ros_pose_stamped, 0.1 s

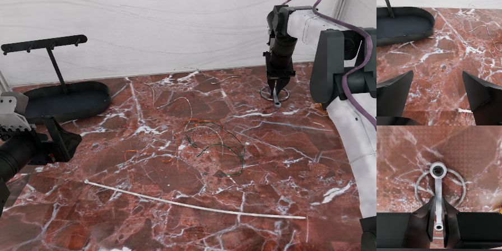R 565 -326 20, 34 -10 -93, -19 -98 3, 11. L 351 266 94, 93 -32 -15, -30 -94 16, 89. Camera -136 -1 522, 75 -5 -66, -10 -99 -4
right_pose: {position: {x: 0.5655, y: -0.3262, z: 0.0200}, orientation: {x: 0.979, y: -0.094, z: 0.178, w: 0.032}}
right_gripper: {position: 0.0107}
left_pose: {position: {x: 0.3515, y: 0.2658, z: 0.0942}, orientation: {x: 0.756, y: -0.067, z: 0.631, w: 0.158}}
left_gripper: {position: 0.0888}

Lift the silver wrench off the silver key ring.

right_pose: {position: {x: 0.5702, y: -0.2799, z: 0.0516}, orientation: {x: 0.973, y: -0.068, z: 0.219, w: 0.021}}
right_gripper: {position: 0.0000}
left_pose: {position: {x: 0.3515, y: 0.2658, z: 0.0943}, orientation: {x: 0.756, y: -0.067, z: 0.631, w: 0.158}}
